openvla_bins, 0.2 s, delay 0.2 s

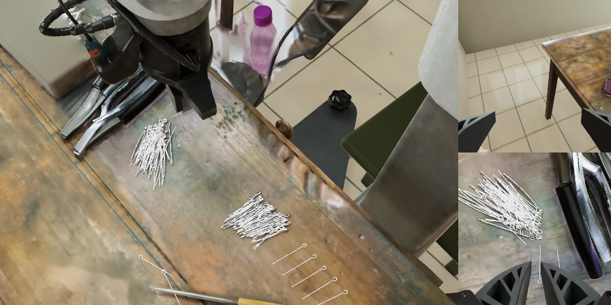R -46 -61 600, 0 46 89, -45 -79 41, 10. L 331 312 121, -77 51 39, -34 -84 43, 90. Camera 538, 0 -45 -89

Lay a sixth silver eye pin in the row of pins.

127 130 131 130 128 128 27 128 128 128 128 128 128 255
